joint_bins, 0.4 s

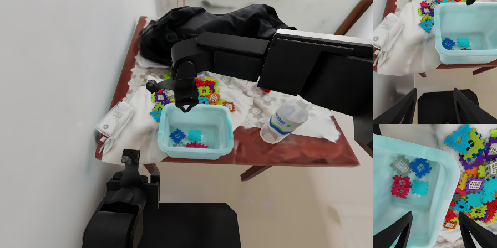R joints -67 9 87 -70 -62 36 80, 551 26 169, 0 -1 -100, 99 15 0, 64. L joints -37 -1 -22 137 -14 12 -57, 315 123 184, 70 -6 -71, -8 -100 1, 50. Torso joints 0. Base. Camera 216 25 609, 50 -1 -87, 0 -100 1

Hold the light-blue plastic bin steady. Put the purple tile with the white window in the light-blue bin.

128 128 128 128 128 128 128 166 128 128 128 128 128 128 128 128 128 144 126 128
